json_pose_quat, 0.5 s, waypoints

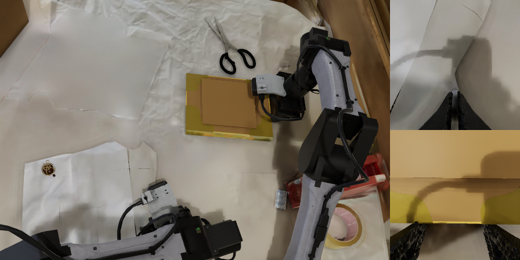R 478 -395 14, 1 17 -98, 100 -9 0, 69. L 198 -82 29, 54 15 -83, 36 -93 6, 8. Camera 5 -12 857, 43 -18 -89, -8 -98 16
{"right": {"position": [0.478, -0.395, 0.014], "rotation": [0.061, -0.734, -0.673, -0.063], "gripper": 0.069}, "left": {"position": [0.198, -0.082, 0.029], "rotation": [0.023, -0.939, -0.183, -0.290], "gripper": 0.008}}

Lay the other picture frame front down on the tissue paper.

{"right": {"position": [0.486, -0.316, 0.023], "rotation": [0.109, -0.725, -0.668, -0.127], "gripper": 0.070}, "left": {"position": [0.204, -0.085, 0.036], "rotation": [-0.010, -0.945, -0.149, -0.291], "gripper": 0.000}}
